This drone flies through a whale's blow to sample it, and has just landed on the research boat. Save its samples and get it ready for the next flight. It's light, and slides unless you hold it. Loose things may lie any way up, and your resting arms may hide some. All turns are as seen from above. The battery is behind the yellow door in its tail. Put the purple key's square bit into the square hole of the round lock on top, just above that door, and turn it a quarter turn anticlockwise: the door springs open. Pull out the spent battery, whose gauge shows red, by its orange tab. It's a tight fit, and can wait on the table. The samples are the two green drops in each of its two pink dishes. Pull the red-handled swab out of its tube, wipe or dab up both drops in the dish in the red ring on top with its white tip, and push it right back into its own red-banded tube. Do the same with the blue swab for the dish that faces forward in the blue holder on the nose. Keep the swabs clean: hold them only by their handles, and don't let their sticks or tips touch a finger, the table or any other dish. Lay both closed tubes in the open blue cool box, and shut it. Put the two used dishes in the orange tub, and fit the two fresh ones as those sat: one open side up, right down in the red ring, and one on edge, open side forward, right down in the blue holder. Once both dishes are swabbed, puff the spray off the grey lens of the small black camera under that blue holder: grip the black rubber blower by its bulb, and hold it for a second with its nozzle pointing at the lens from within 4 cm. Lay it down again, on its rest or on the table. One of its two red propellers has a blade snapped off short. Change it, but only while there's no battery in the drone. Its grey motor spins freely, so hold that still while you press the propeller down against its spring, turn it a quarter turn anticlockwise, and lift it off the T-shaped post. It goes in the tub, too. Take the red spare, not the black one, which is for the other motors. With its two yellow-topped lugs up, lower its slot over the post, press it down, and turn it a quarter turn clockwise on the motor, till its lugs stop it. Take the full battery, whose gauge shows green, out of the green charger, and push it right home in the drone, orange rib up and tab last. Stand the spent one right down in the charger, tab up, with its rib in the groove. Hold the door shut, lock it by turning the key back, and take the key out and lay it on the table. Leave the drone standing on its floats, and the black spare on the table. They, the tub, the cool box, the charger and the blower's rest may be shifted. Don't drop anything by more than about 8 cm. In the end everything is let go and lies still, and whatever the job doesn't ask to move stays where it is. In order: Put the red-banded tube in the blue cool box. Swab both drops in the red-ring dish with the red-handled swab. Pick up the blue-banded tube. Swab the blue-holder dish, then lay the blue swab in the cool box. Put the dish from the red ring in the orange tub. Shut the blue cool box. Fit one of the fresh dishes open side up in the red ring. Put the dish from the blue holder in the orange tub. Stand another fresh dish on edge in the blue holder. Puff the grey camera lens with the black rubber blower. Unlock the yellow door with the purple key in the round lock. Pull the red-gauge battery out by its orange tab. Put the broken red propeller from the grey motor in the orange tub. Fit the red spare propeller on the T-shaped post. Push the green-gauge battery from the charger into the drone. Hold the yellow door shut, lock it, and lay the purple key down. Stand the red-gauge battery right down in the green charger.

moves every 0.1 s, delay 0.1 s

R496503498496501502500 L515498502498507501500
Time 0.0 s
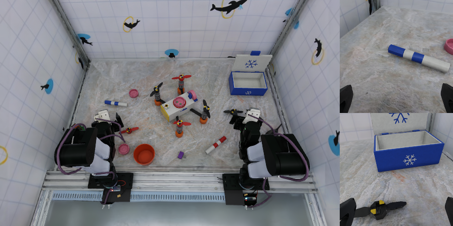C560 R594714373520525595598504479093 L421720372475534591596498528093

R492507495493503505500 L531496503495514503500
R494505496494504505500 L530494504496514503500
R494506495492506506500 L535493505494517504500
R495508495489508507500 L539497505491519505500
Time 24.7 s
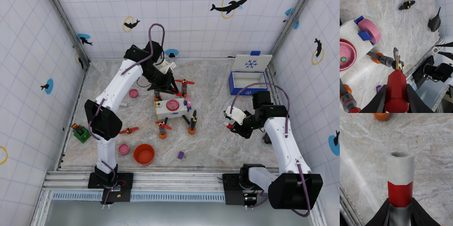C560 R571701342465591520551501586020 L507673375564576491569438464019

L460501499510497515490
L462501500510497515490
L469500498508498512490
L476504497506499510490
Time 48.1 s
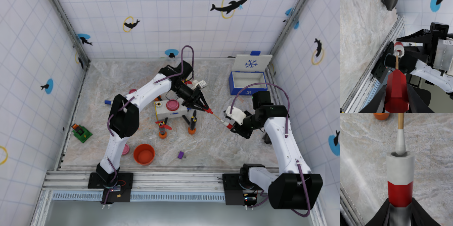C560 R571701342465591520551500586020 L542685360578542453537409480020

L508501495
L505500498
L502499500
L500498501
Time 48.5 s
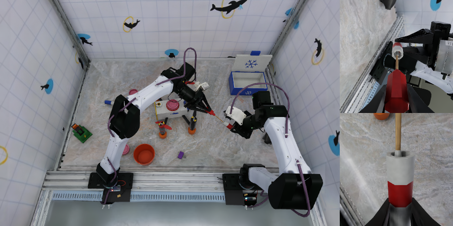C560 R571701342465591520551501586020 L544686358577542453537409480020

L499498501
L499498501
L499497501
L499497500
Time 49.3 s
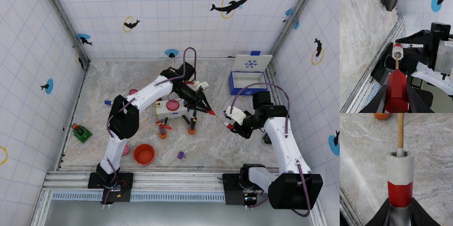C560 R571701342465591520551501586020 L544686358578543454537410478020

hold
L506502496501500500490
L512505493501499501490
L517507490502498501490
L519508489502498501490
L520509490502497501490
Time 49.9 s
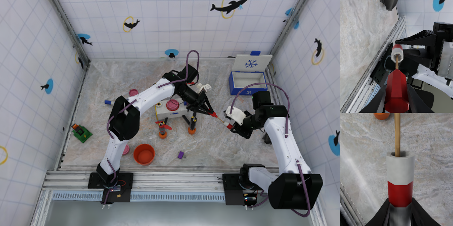C560 R571701342465591520551501586020 L548687355577545455539411477020

L520509491502497501490
L514506495502497500490
L512506497
L510505499
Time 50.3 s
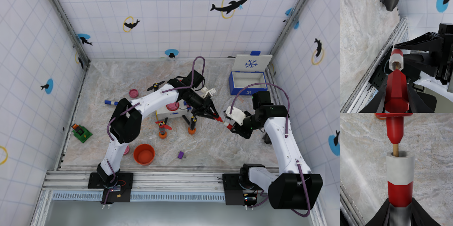C560 R571701342465591520551501586020 L552690352578546457540411477020

L508504500
R499499501 L509504500
R498499502 L508505500
R497498502 L509506499
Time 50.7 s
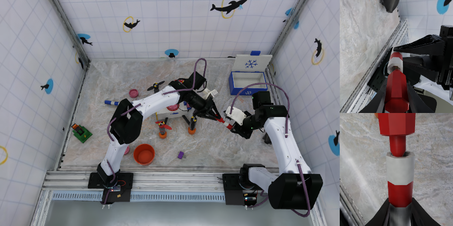C560 R571701342465591520551501586020 L554690351578546458540411477020

R497498502 L510507498
R497498502 L512508497
R497498502 L514509495
R497498502 L514509496
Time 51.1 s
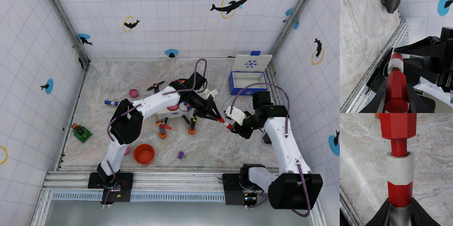C560 R571701342465592520551501586020 L555690351578546458541411479019

R497498502 L513508496503502499490
R497497503 L513508496503502498490
R497497503 L514507496503502498490
R497497503 L514507496503502498490
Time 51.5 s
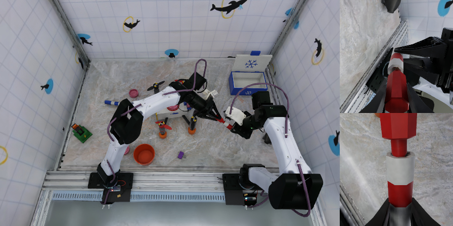C560 R571702342466592520551501586020 L555691351578546458542411480019

R497497503 L513507496503502498490
R497497503 L513507496503502498490
R497497503 L513507496503502498490
R497497503 L514507496503502498490
R497497503 L513507496503502498490
R497497503 L513507496504502498490
R497497503 L513507496504502498490
R497497503 L513507496503502498490
R497497503 L513507496503502498490
R497497503 L511507498503502498490
R497497503 L509506500503502498490
R497497503 L507505502503502498490
R497497503 L504505504503502498490
R497497503 L505505504503502498490
R498497503 L505505503504502498490
R498497503 L508506502504502498490
R498497502 L510507501504502498490
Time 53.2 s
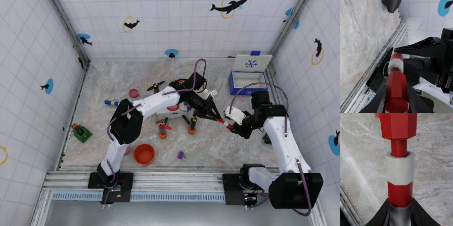C560 R571702342466592519551501586020 L554691351578546458542411480019

R499497502 L512508499503502498490
R499498502 L514509498503502498490
R499497502 L516510497503502498490
R499498502 L518511496504502498490
R498498502 L518512496504502498490
R498498502 L518512496504502499490
R498498502 L518512496504502499490
R498498501 L518512496504502499490
R498498501 L517512496504502499490
R498498502 L517512496504502499490
R498498501 L518512496504502499490
R498498502 L518512496504502499490
R498498501 L517512496504502499490
R498498501 L517512496504502499490
R498498501 L517512496504502499490
R498498501 L517512496504502499490
R498498502 L517512496504502499490
R498498501 L500500500500500500490
R498499501
R498499501
L501501499
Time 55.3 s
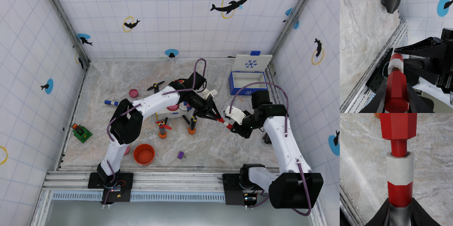C560 R570701342466592519551501586020 L554690351578546458541411480020

L501502499
L502502499
L501503500
L501503501
L501503501
L501503501
L503505499
L506506498
L506506498
L508507497
L510509496
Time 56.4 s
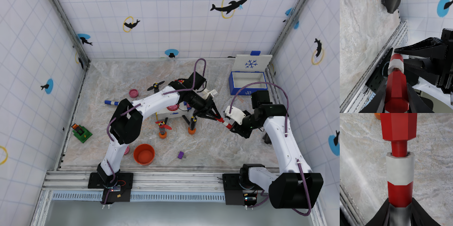C560 R570701342465592519551501586020 L554690351578546458542411481019

L510508496
L510508496
L510509496
L510509496
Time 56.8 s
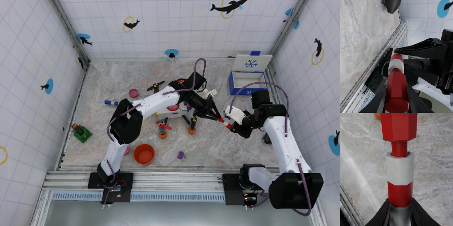C560 R570701342465592520551501586020 L554690351578546458542411482019

L510509496
L510509496
L510509496
L509509496
L509509496
L509509496
L509509496
L509509496
L509509496
L509509496
L507508497
L504507498
L502507499
L499507500
L499506500
L499507499
L501508498
L503508497
L505509496
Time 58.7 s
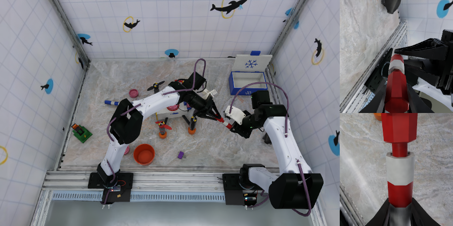C560 R570701342465592520551501586020 L554691351579545458542411482019

L507510495
L509510494
R502501499 L510510494
R504502499 L507509496
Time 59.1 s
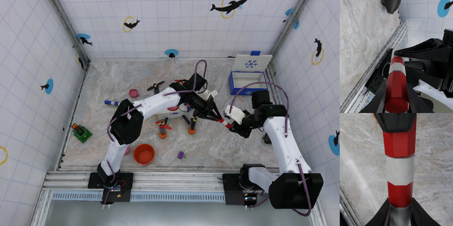C560 R569701343463591521551501586020 L555691351579546459542411481019

R504502499 L507509496
R503502499 L507509496
R503501499 L507509496
R503501499 L507509496
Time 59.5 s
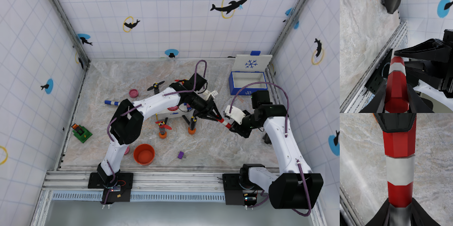C560 R570701343464591521551501586020 L555691351579546459541411481019

R502501499 L506509496
R501501499 L505508496
L505508496
L505508496
